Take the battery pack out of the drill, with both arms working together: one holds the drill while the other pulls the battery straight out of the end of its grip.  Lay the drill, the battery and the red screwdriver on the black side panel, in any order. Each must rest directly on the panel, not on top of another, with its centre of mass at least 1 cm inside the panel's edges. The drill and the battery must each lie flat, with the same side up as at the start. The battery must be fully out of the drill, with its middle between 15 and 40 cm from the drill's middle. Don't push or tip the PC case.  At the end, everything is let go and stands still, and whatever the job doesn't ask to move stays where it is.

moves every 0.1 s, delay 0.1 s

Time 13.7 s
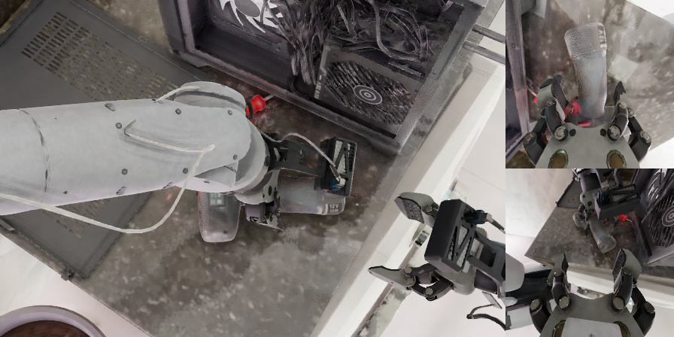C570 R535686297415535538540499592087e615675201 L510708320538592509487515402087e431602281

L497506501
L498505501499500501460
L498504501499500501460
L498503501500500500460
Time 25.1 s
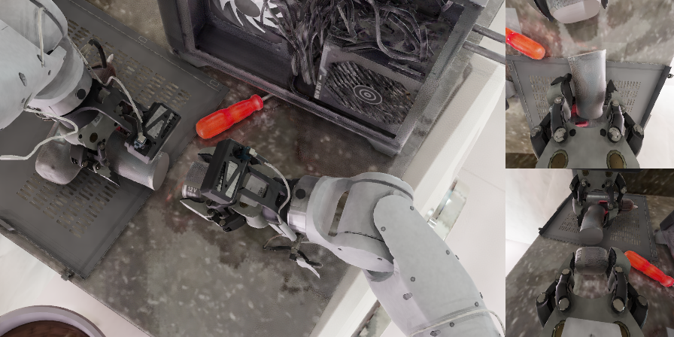C570 R477699319411532533534499594058e575687234 L458704329535592481451501413057e434596279

R501498500
R501498500
R501498500
R500498500
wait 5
R486499496 L489499507
R471500493 L479499513500500501490
R466500490 L476500515
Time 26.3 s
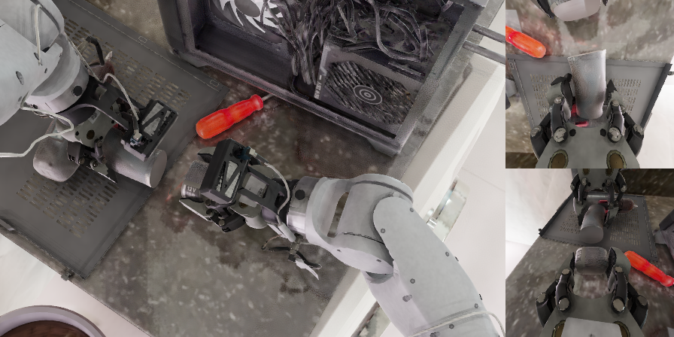C570 R475699318411532533535499594058e574687234 L455704330535592481450501413057e433597280

R466501491 L477501513500499502490
R465502493 L477501514
R467501493 L479501513
R466500494501500501490 L479501512500499502490
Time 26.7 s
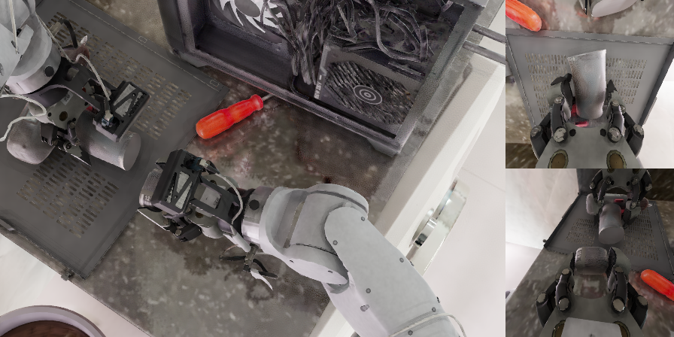C570 R461699315411532533534499594058e566688235 L447703336534592482451501413057e431602281

R464501497501500502490 L479501512
R470501496 L483501510
R472501497500499501490 L483502509500499502490
R469500499501500502490 L481501510500500503490
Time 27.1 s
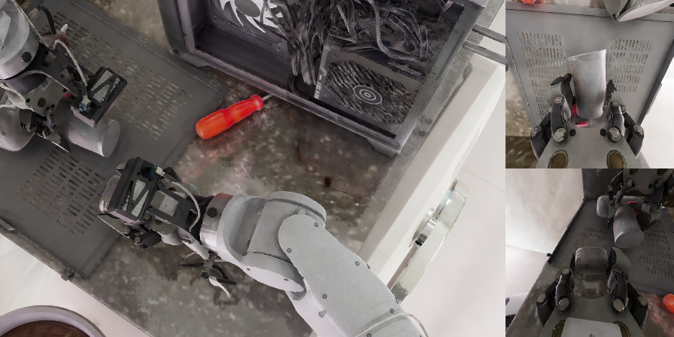C570 R449699314410529533534499594058e558687236 L440703341532593482451500413057e429608283

R468501497 L480503511
R472503497 L484506509
R484502499 L490506504
R487504499 L491507503
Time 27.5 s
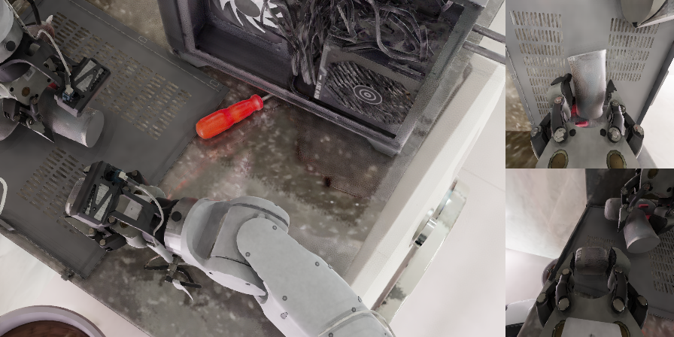C570 R439700313410527533534500594058e551686237 L434704344530594482451500413057e428615284

R487505499501500500490 L492507504
R488505498 L492507504
R492506499 L494507502
R494507500 L496507501
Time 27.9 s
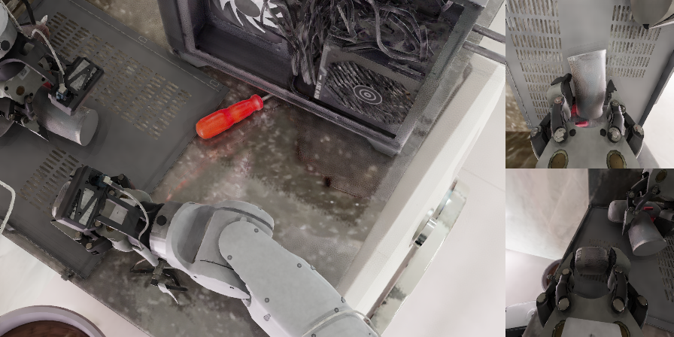C570 R434702313409526533534500594058e548685237 L431706346530594482451499413057e427621285

R495506500 L497507500
R496504500e502495506 L498504500
R498504500e504495507 L499504500
R500506501 L499504500
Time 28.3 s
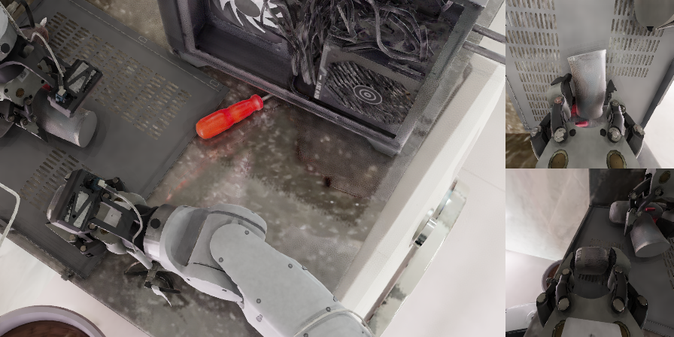C570 R432703312409526533534500594058e547684238 L430708346530594482451499413057e427624285

R501508502 L499505500
R500507501 L500505500
R500504500 L500505499
L500504498
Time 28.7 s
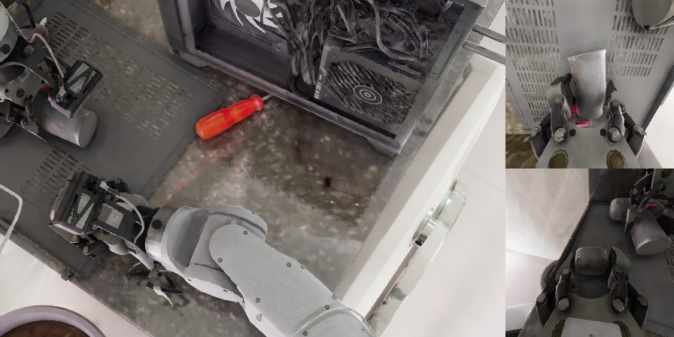C570 R433706313409527533534500594058e547683239 L430709347530594483451500413057e427625285

L500503498
L500503498
L500503498
L500503498
L500503498
L500503498
L499502498
L499502498
L500502499
L500501499
hold
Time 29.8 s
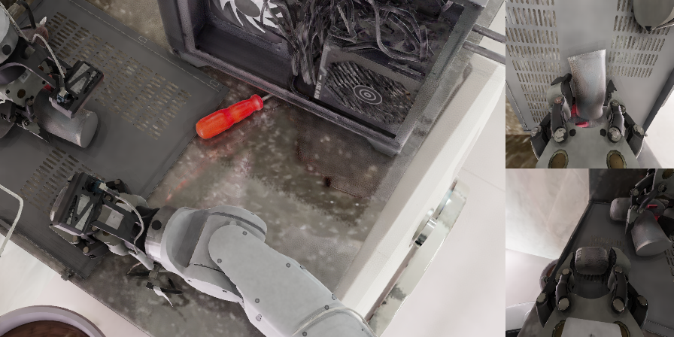C570 R433706312410527533534499594058e547683239 L430710347530594483451500413057e427626285

hold
hold
R499501500 L499500499500500500526
R499502500 L499499499500500500526
R500501500500500500525 L500498501500500500522
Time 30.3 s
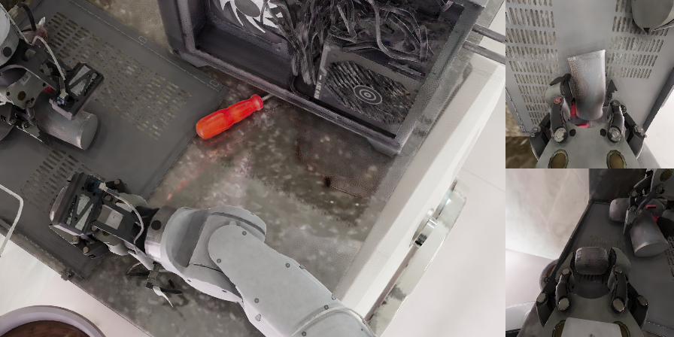C570 R432706312410527533534499594058e547683239 L430711346530594482451499413069e427626285

R500501500500500500525 L500496504501500500505
R500501500500500500521 L500499502
R501501500500500500505
R509487497 L500485500
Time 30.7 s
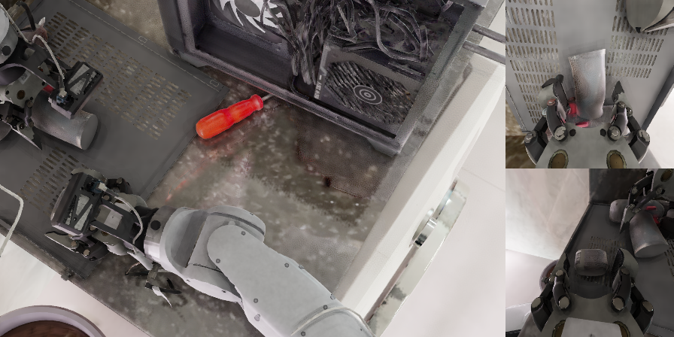C570 R432706312409526533534499594081e548683239 L430710346530594482451499413082e427625285

R517473494 L500471500
R521465494 L501461503
R522467495e525503500 L501461502
R514481497e516500501 L501476501
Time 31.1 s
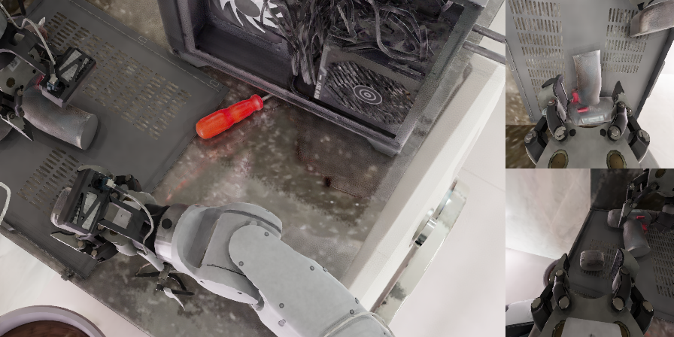C570 R438695310409527533534499594081e553685238 L430699346530594482451499413082e427618284

R506495500 L501491501
R502502500
R501502500
R501502500
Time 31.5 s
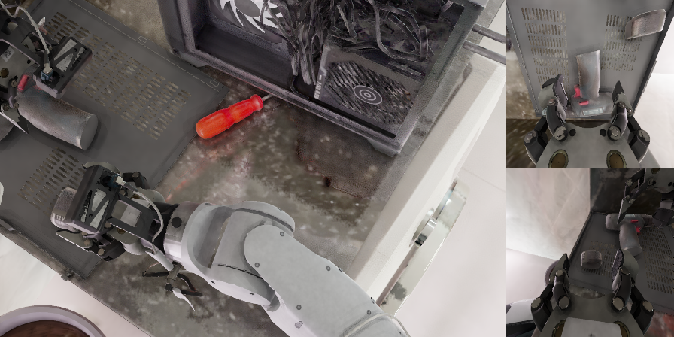C570 R440692310409526533534499594081e557685238 L430695346530594482451499413082e427614284

hold
R515499496 L510500501500495497500
R529495492 L520500501500490494500
R530496494 L520499500500490493500
R531496493 L520498500501490493494
R533495490 L523498500501489492494
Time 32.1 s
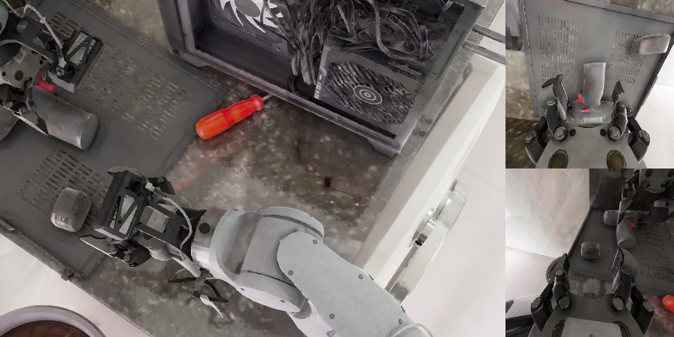C570 R449690307409526533534499594081e565687236 L436696347538591487463502407081e427611283

R530496493 L522497499500491492500
R531496493 L520498500500490493495
R534495491 L522498501500488492500
R531496493 L521498499500491493500
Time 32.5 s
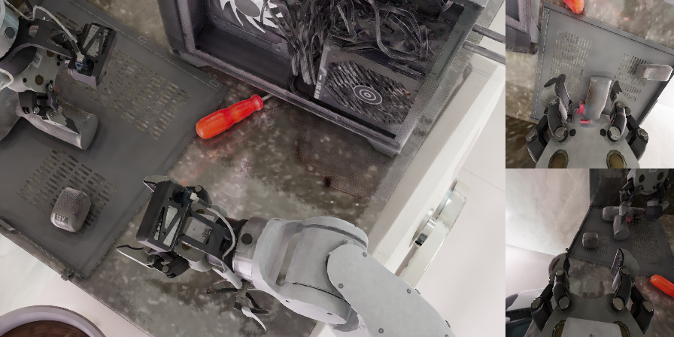C570 R462688303409526533534499594081e575689231 L444695347549587494478506403074e425605281

R530497493 L520498499500491493500e506489498
R533496491 L523498501501489492500e507488497
R531497493 L517500500500491495500
R531498493 L518499499500490494493
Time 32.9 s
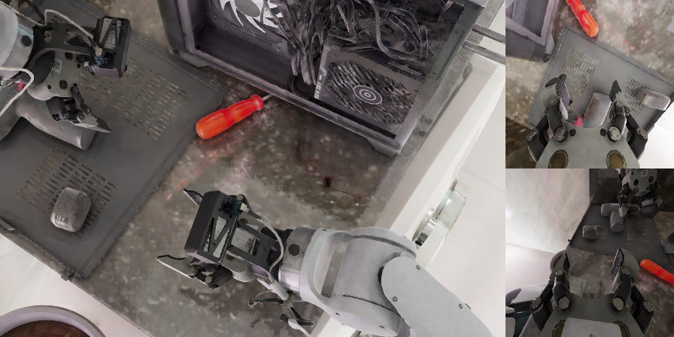C570 R474686300409526533534499594081e585689226 L452695348558581502493508401073e426601280

R534497491 L523499500500488493493
R529499493 L519499498500491494495
R529500493 L521499499500490493495
R532499491 L527498501500487491500
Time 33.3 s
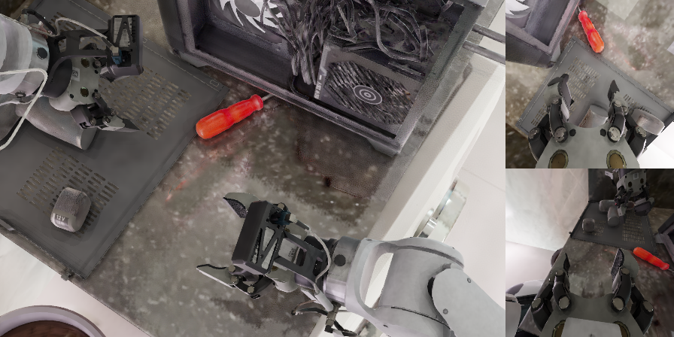C570 R485684296409526533534499594081e594687220 L460695348564576512510508401066e426597279

R524500495e513498485 L519499499500492494500
R522500496e511498486 L519499498500491494500
R525498493 L526499501501486492500
R528499493 L531499498500486490493
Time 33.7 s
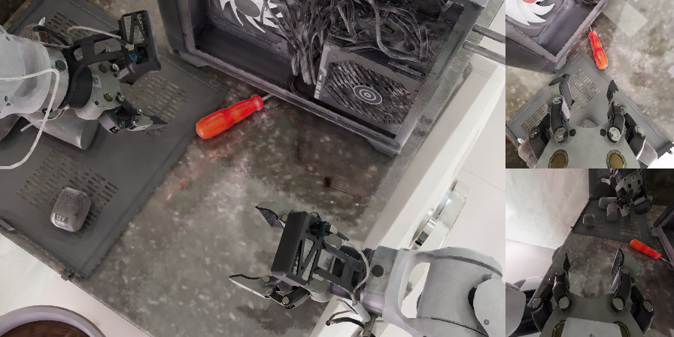C570 R495684294409526533534499594081e600685215 L468694349568569524527507404063e427595278

R526500493 L530499498500486490493
R522500494 L526501498499487491492
R520499495 L524503497499490492495e495503500
R512499497 L515502499500495496500e494503500
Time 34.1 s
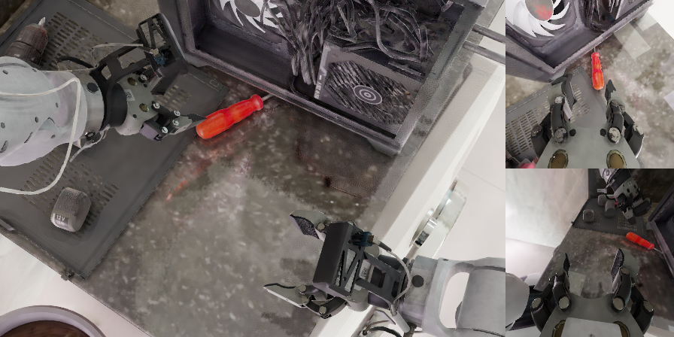C570 R505683291409526533534499594081e607682209 L478694349571560538546502411054e428594277

R511500498 L512505498499497498500
R511499497 L512506501500497498500
R510500498 L510506498
R508500498 L507506499
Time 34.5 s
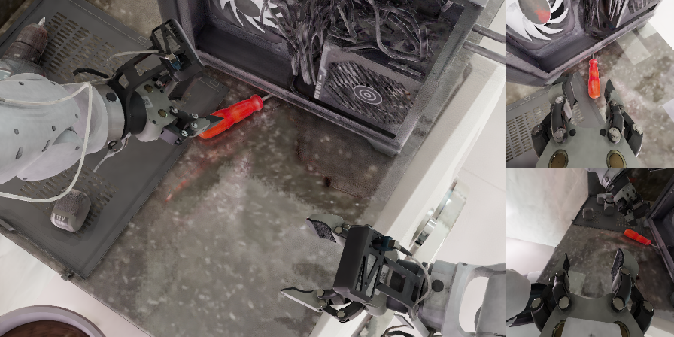C570 R509683290409527533534499594081e610680206 L482696349571557542550501414053e427595278

R507499498 L507505500
R507499498 L507505500
R505499498 L505503501
R505499499 L505503501
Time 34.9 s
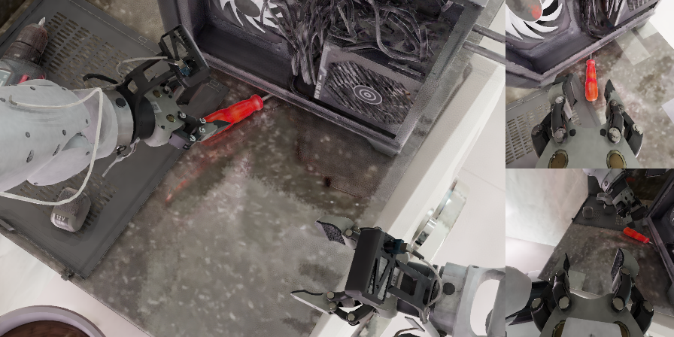C570 R512683289409527533534499594081e612679205 L485699348571558541550500414053e428597279

R505499499 L505503501
R506499499 L505503501
R505500498 L505503501
R503500499 L504502501
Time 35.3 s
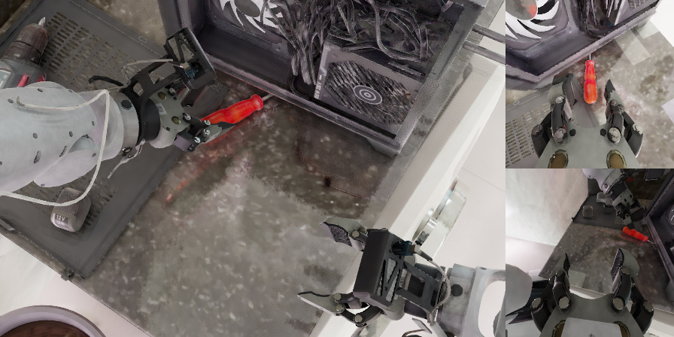C570 R514683289409527533534499594081e613678204 L486700348571557541550500414053e429598279

L502501501
hold
hold
hold
L501499501
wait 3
L501502501501499499495
L502503502501499498495
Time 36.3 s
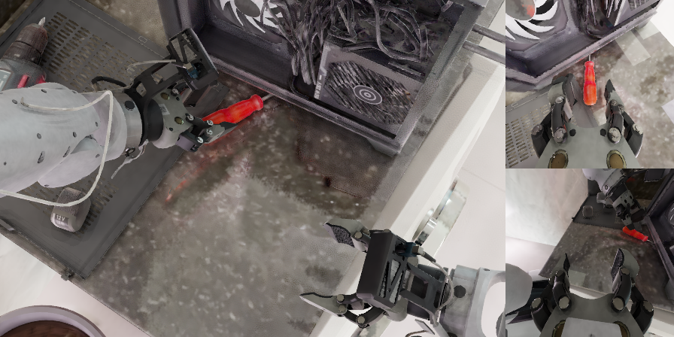C570 R514683289409527533534499594081e613678203 L487700349571557542551501414052e430599280

L503505500501500498500
L502505501501500498500
L502506501501500498500
L502505501501499497500
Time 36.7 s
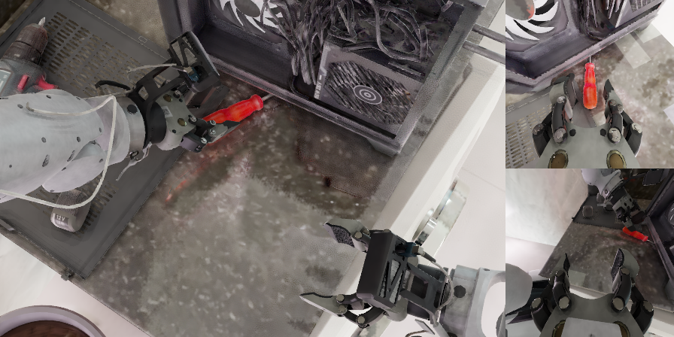C570 R514683289409527533534499594081e613678203 L488702350572554544551501414049e430601281

L501503500
L501504500
L502504502501500499500
L502505501
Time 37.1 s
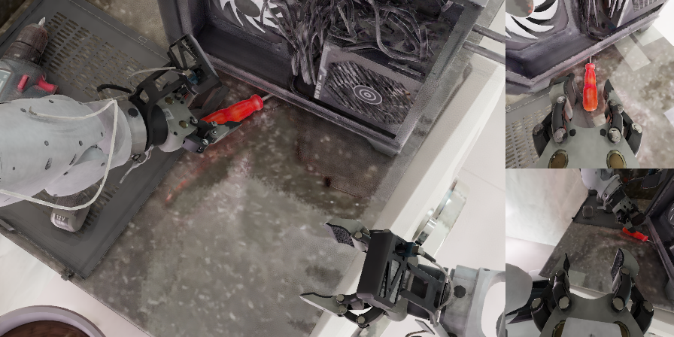C570 R514683289409526533534499594081e613678203 L488703350573551545552500415049e429604282

L502506500501500498500
L502505500
L501507500
L501506500
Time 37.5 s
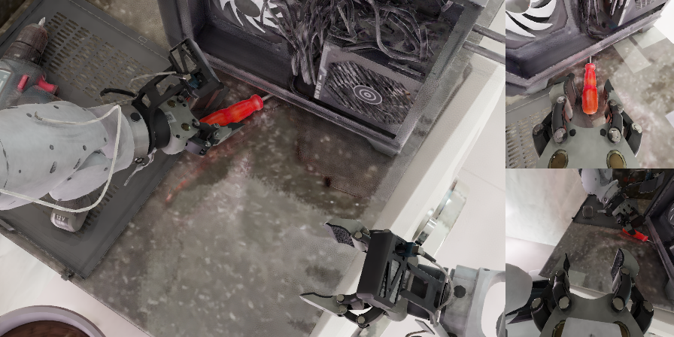C570 R514683289409526533534499594081e613678203 L489705350574549546552500415049e430607282

L501506500
L501506500
L501505500
L501505499
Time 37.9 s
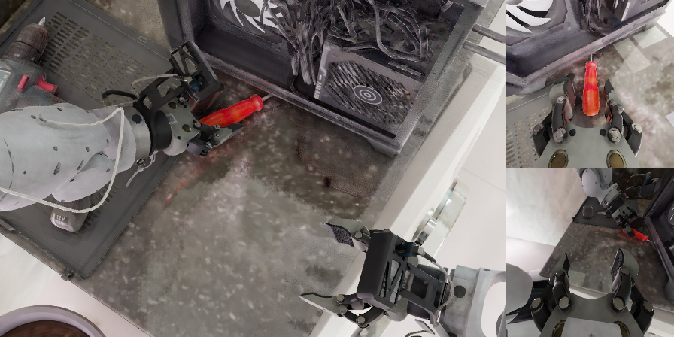C570 R514683289409526533534499594081e613678203 L489707351574549546553500415049e430609283

L501507499
L500500500
L500500500500500500500
hold
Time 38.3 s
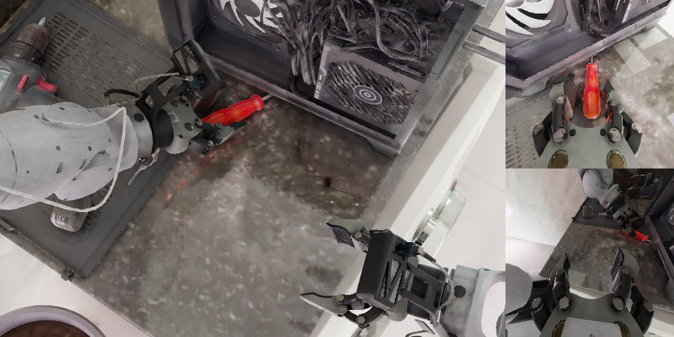C570 R514683289409526533534499594081e613678203 L490707352574548546552500415049e430609283

hold
L499501499500500500460
L499501499500500500460
L500501499500500500465
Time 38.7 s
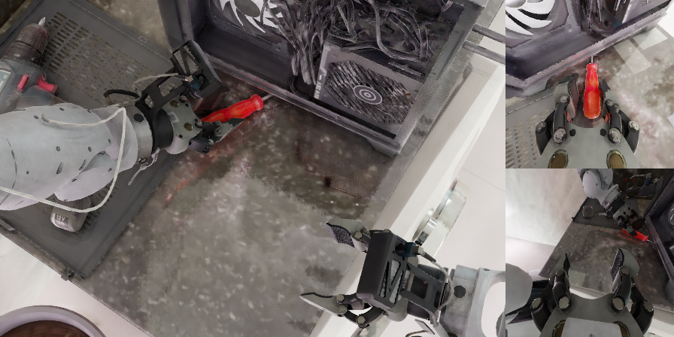C570 R514683289409526533534499594081e613678203 L490707352575548546553501415031e430609283

L500501500500500500475
L500501499500500500475
L500501499500500500475
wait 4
L499497499498500502490
L498494498497500504490
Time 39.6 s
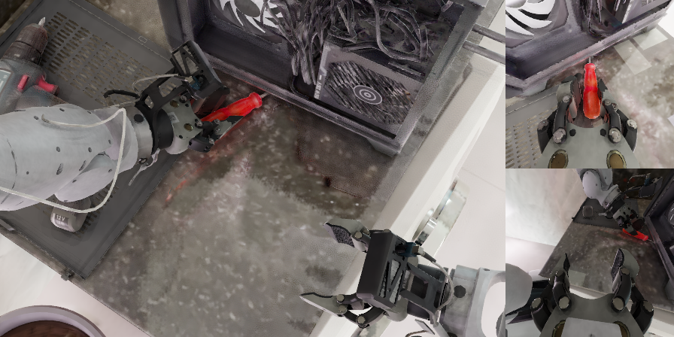C570 R514683289409526533534499594081e613678203 L490707352574548546553500415026e430609283

L488492494498500504490
L479491490499500503490
L474492488499500503490
L476491488499500502490
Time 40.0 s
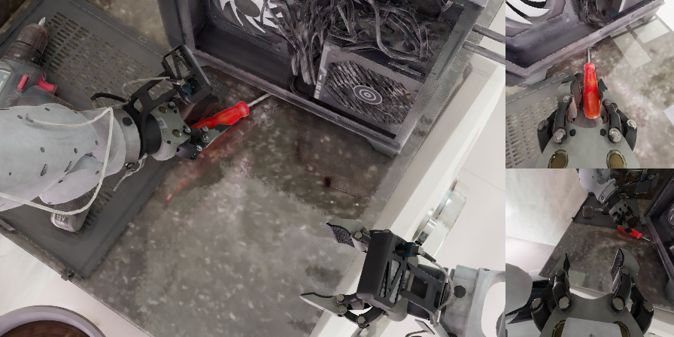C570 R514683289409526533534499594081e613678203 L484707347572554544552500415026e428604281

L479491490499499502490
L481491492
L489493497e487493494
L490493498e488495494
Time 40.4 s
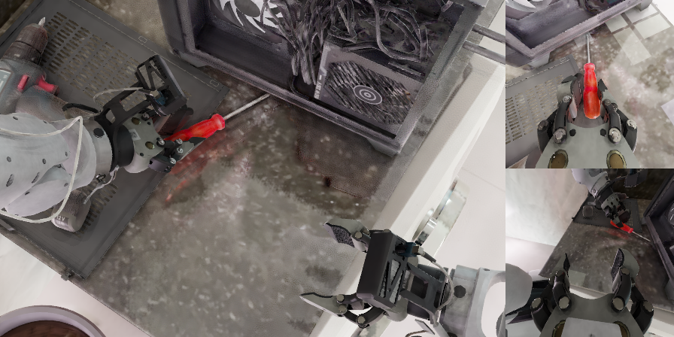C570 R514683289409526533534499594081e613678203 L476705342570557543552500415026e424599278

L491492497500500500490
L492493498
L492495499500500501490
L493495499
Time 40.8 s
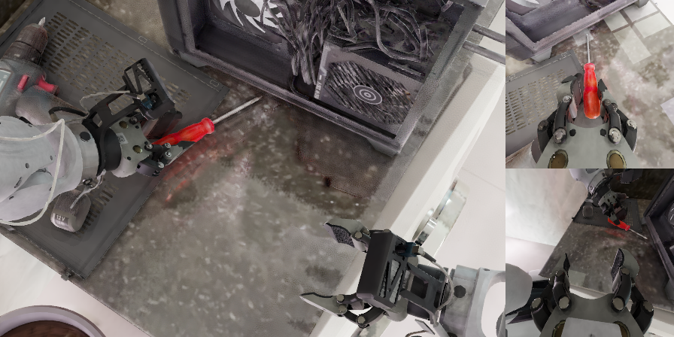C570 R514683289409526533534499594081e613678203 L473704340570558542552499415026e421597277

L494495500
L495495500501499501490
L496495500
L496495500500500501490
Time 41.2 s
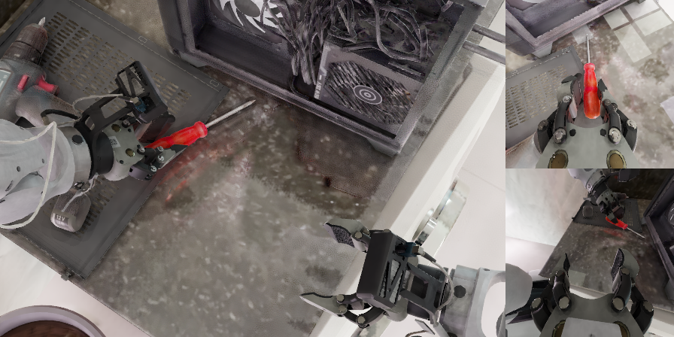C570 R514683289409526533534499594081e613678203 L471703338569559542552500415026e420596276

L495496500
L495496501
L497496501
L499496502
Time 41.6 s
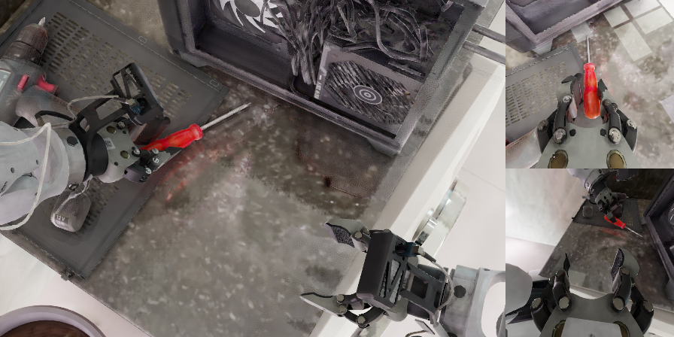C570 R514683289409526533534499594081e613678203 L469703338568560542552500415026e419594275

L500496503
L500496503
L500496503
L500497503
L500498502
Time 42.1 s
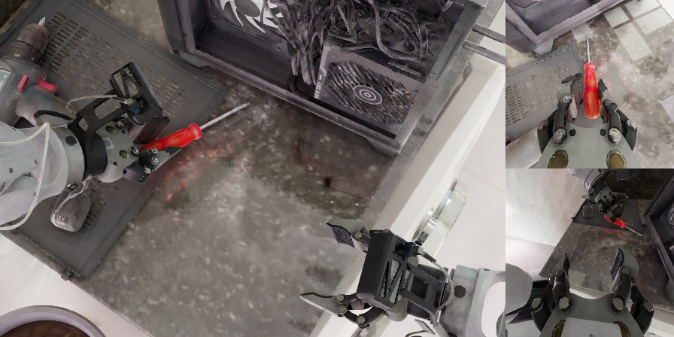C570 R514683289409526533534499594081e613678203 L469702338568560542552500415026e419594275

L500498502
hold
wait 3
L495497497500492500490
L491494494500484500490
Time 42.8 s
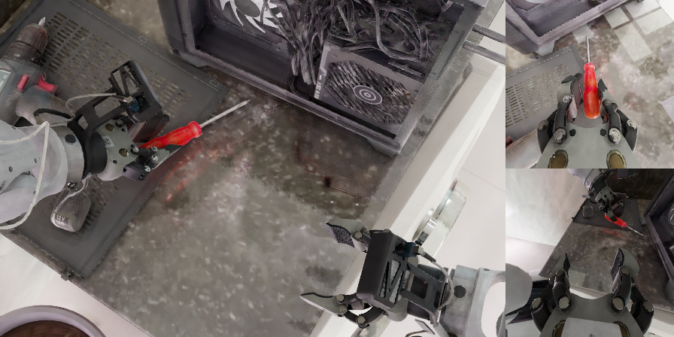C570 R514683289409526533534499594081e613678203 L468701338567560544554501416026e419593274

L490494489499482500490
L491493489499482500490
L491493489499482500490
L492493489499482500490e484493488
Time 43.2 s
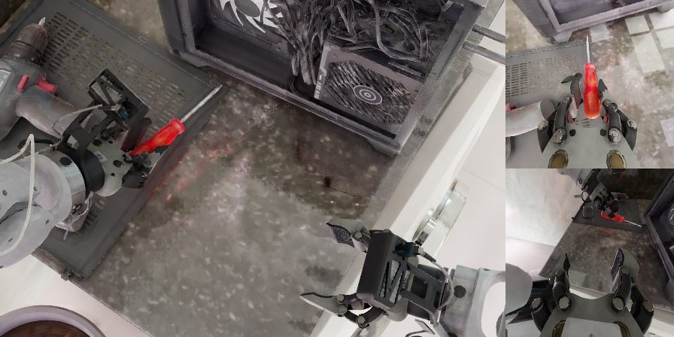C570 R514683289409526533534499594081e613678203 L463699336553560560575501434026e416588270

L495495493500483499490e484500492
L499496497501483498490
L501499501501483499490
L503503502501483498490
